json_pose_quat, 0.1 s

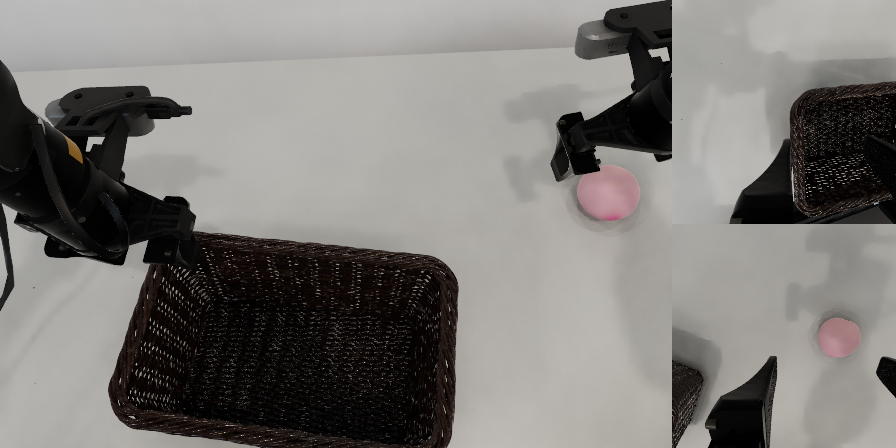R 346 -256 129, 22 10 -97, 20 -98 -5, 100. L 252 172 152, 10 -20 -98, -19 -97 17, 66. Camera 11 -4 592, 51 3 -86, -2 -100 -5
{"right": {"position": [0.346, -0.256, 0.129], "rotation": [0.038, -0.988, -0.098, -0.116], "gripper": 0.100}, "left": {"position": [0.252, 0.172, 0.152], "rotation": [0.094, 0.989, -0.093, 0.060], "gripper": 0.066}}

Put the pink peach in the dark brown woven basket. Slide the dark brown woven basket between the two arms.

{"right": {"position": [0.352, -0.273, 0.115], "rotation": [0.024, -0.989, -0.090, -0.118]}, "left": {"position": [0.237, 0.182, 0.149], "rotation": [0.092, 0.991, -0.076, 0.055], "gripper": 0.058}}
